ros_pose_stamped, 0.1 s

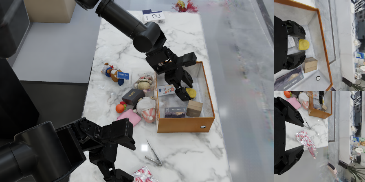R 368 -281 187, 62 0 -78, 0 -100 0, 82. L 591 119 23, 63 -12 -76, -19 -98 0, 60. Camera 385 -550 911, -3 60 -80, 100 5 0
right_pose: {position: {x: 0.3677, y: -0.2814, z: 0.1872}, orientation: {x: 0.944, y: 0.000, z: 0.329, w: 0.001}}
right_gripper: {position: 0.0820}
left_pose: {position: {x: 0.5912, y: 0.1186, z: 0.0228}, orientation: {x: 0.935, y: -0.088, z: 0.342, w: 0.032}}
left_gripper: {position: 0.0598}

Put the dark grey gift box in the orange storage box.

right_pose: {position: {x: 0.3676, y: -0.2813, z: 0.1871}, orientation: {x: 0.944, y: -0.001, z: 0.329, w: 0.001}}
right_gripper: {position: 0.0824}
left_pose: {position: {x: 0.5898, y: 0.1208, z: 0.0230}, orientation: {x: 0.935, y: -0.088, z: 0.341, w: 0.031}}
left_gripper: {position: 0.0599}
